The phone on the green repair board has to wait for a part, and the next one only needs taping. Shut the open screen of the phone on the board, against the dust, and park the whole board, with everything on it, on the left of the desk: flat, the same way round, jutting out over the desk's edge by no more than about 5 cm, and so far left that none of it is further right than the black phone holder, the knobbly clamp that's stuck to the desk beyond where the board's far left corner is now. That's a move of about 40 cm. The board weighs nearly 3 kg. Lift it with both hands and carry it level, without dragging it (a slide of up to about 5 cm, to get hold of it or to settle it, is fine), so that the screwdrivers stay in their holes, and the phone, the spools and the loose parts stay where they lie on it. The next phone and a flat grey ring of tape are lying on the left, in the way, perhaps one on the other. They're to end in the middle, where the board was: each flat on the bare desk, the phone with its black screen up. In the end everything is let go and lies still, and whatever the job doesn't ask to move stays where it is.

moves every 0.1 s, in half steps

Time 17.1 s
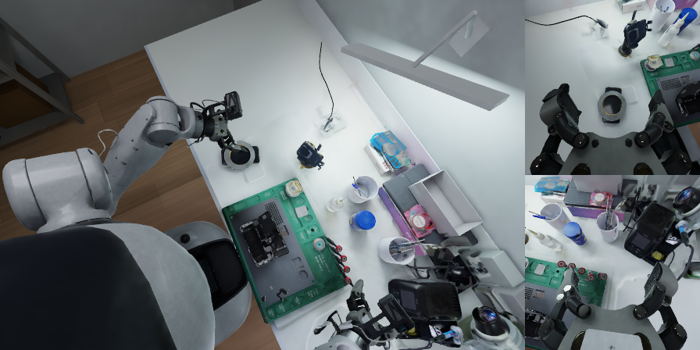C574 R576676220567557548558501418121e473673154 L486677338579560515520499402121e384661276

R497500501498500504487 L500500500497500505490
R495502502496498509487 L498502499498498510490
R491500505490498517478 L499500497495498520483
R487500505485496522485 L498502495493496530488
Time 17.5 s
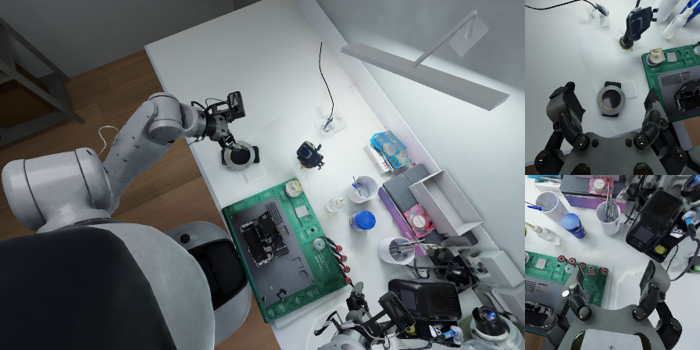C574 R574678220560566545558502419101e479672154 L485679338570570515523497403105e385661281

R488496507485496526478 L504496495493498534483
R486496507484496530485 L505498494493498534488e512482610
R487494509483496527478e669410368 L504498495493496534483e498458634
R492498494477494525485 L495504496491498538488
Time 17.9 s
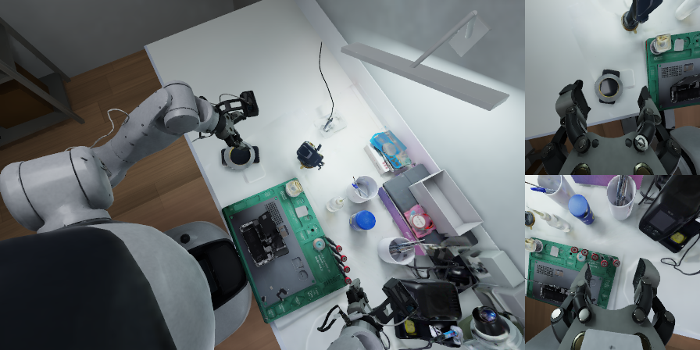C574 R569678224541582541560510420075e500664146 L485679336550586511528495404084e387656303

R498506477470494526479 L497504496491500538483
R500500482473494525486e629364448 L496504500494498539489e510362664
R500498487475494524478 L493506501494498541483e535358641
R499496488477496525485 L491504505494498541488
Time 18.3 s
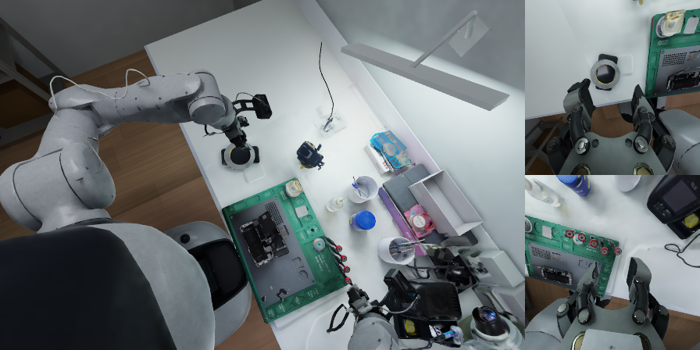C574 R565679222520594528562510422049e524640136 L484680334525597503531495405064e391632332

R493496497478498527478e572398517 L492502507494496539483
R495496497478498527485e563400526 L496500505494496537489
R499494497479496525478 L497502507494496537487
R498494499481496526485 L497504505494494537492
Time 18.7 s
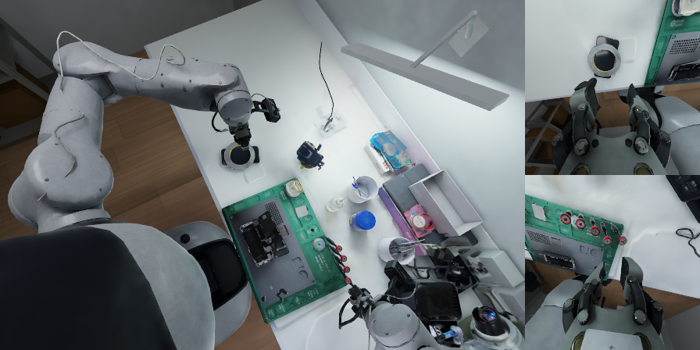C574 R562680222497599514561513422023e536622141 L483681332500600497534497406047e404615344

R489496504480496528474 L496528500496496527500e566448520
R490496502480496528481 L493550497499500520500e547480509
R495496502483496521491 L490564489501504507500
R499498502487498514500 L493570483502504496500
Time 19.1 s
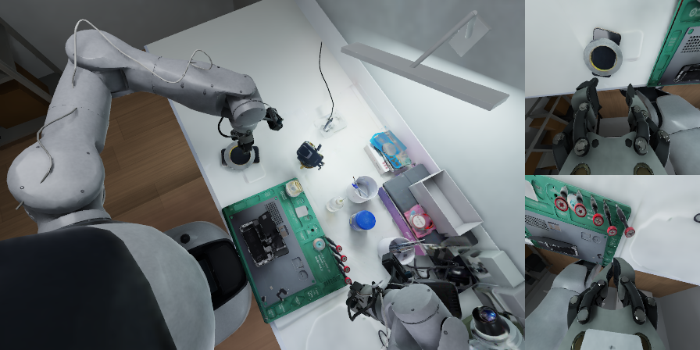C574 R559680223478598502561515422000e542610150 L482691331492600497534500406044e412611346

R494498504489498515500 L487574481503504495500
R496498503493498510500 L490550484
R502498501496498505500 L490542484501504498500
R500500500496498505500e505472518 L496544489503504495500
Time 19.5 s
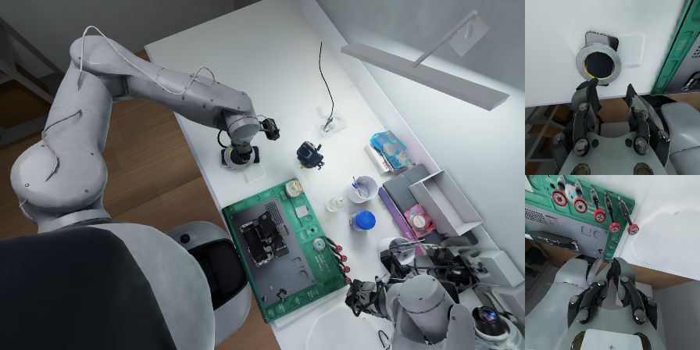C574 R558680223471596497560516422000e543605156 L481701328495600498532500405044e411614345

R500500500e503470517 L489546486
R503498499497500501500 L493536488501504498500e503502499
L495528491e502500501
L495520496501502498500
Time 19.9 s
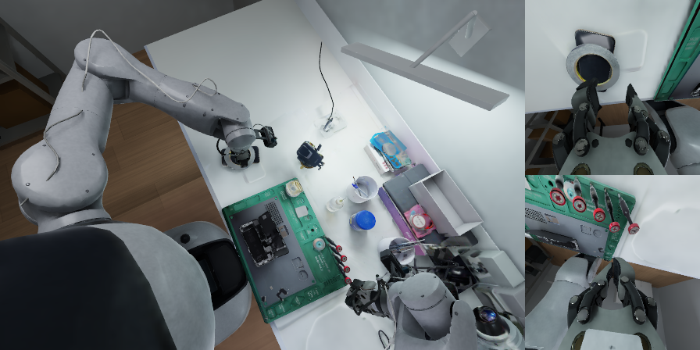C574 R558680223470595496560516422000e543602158 L480708326497600499530500404044e411615345

Re502472514 L497518496
Re500464518 L495516496
R505498498 L495514496501500498500
L496514498
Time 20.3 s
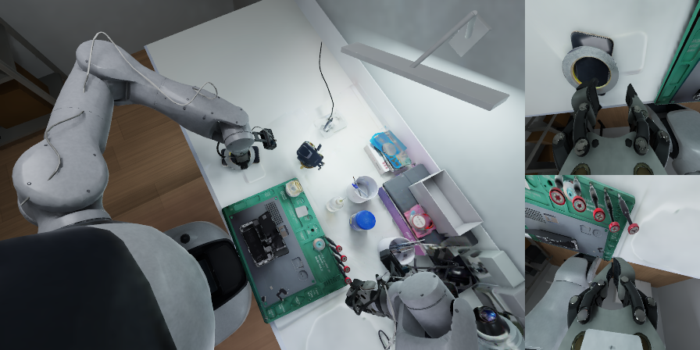C574 R558680223470595496561515422000e544598159 L480711325499600500529500404044e411616345

L495514497
Re499468515 L496512498500502500500
Re499464517 L498510499
R504498495 L498506499
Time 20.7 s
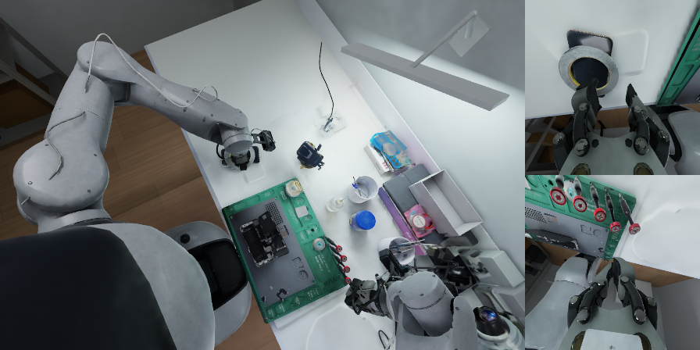C574 R558680223470595496560515422000e543595160 L480713325499600500529500404044e411617345

hold
hold
hold
hold
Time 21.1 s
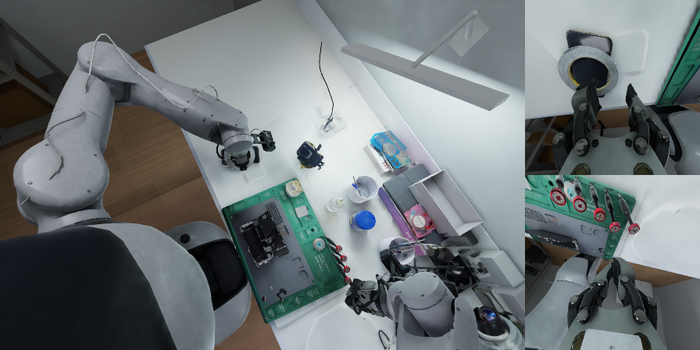C574 R558680223470595496560516422000e543594160 L480713325499600500529500404044e411617345

hold
hold
hold
hold
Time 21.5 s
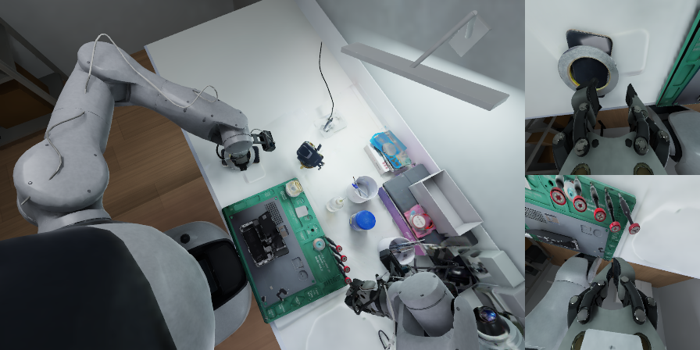C574 R558680223470595496560516422000e543594161 L480713325499600500529500404044e411617344

R493504510 L500512500
R483508521 L499526502
R467514537499500502500 L497534501
R454518549e501500545 L497536501
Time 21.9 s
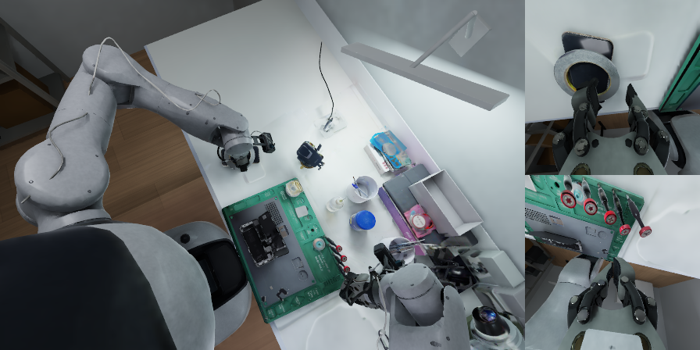C574 R554682229469595496560516421000e544594164 L480718325499600500529500404044e412619344

R459516545e500496542 L498528499
R463516540 L498516499
R459518549 L500510500
R450520554 L500508500
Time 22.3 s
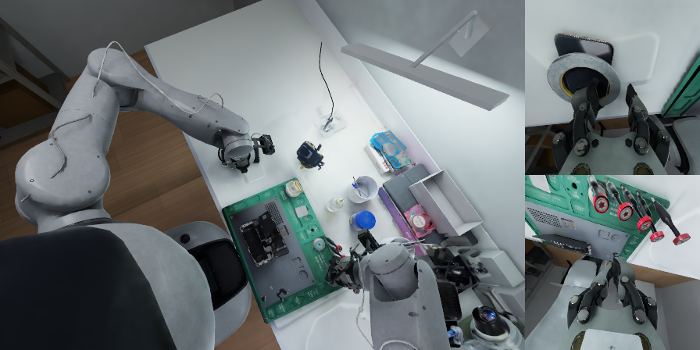C574 R546686238470595496560516421000e544595172 L480721325499600500529500404044e413621344

R450520554 L498504499502500501460
R452520555 L500500500502500501460
R452520555 L501500498500500500469
R454522555 L501500498500500500482
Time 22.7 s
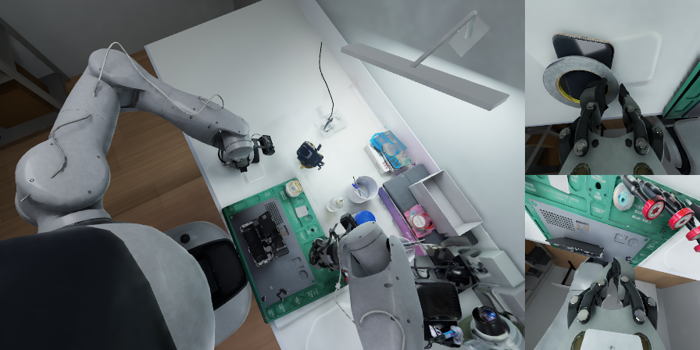C574 R536689248470595496560516422000e543599181 L479722325498600500529501404018e413621343

R454524555 L501498498500500500482
R455522552 L500498500500500500482
R459528549
R468534544499498502500
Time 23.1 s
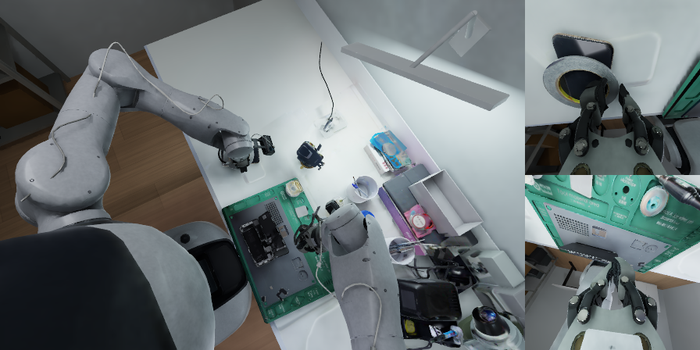C574 R528695258469595496560516422000e541603190 L480722325499600500529501404018e413621343

R471532537
R483520523
R489520515
R494524513
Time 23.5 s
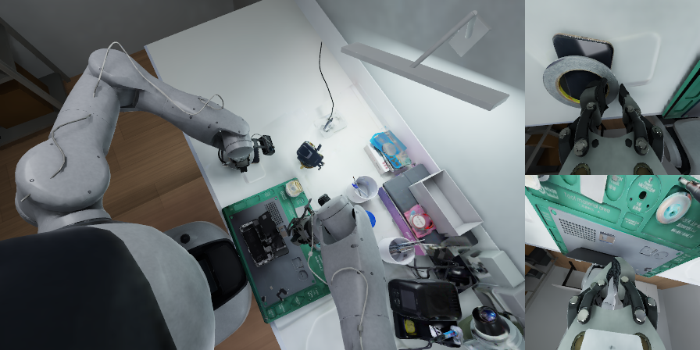C574 R525699263469595495561516422000e539607195 L479722325499600500529501404018e413621344

R493524510
R495520506
R497518505
R497516505
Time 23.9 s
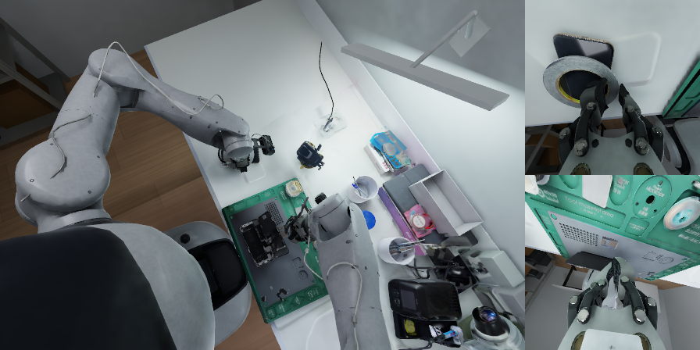C574 R524703264469595495561516422000e537610197 L479722325499600500529501404018e413621344

R498514504
R499512502
R500514500
R500514500
